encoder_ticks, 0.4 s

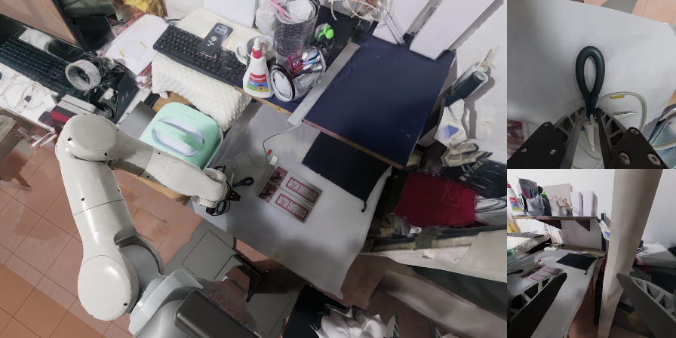R joints -125 -78 162 -125 27 30 74, 255 -405 262, 90 36 -25, 37 -93 0, 82. L joints 159 36 -119 -125 30 2 -47, 301 217 15, 17 4 -98, -20 98 0, 17. Camera 187 17 966, 25 16 -95, 55 -84 0
631,1159,3896,629,2357,2384,2895,82,3852,2459,697,621,2394,2074,1514,17

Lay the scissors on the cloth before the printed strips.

631,1159,3896,629,2357,2384,2895,82,3851,2487,666,629,2353,2069,1502,0
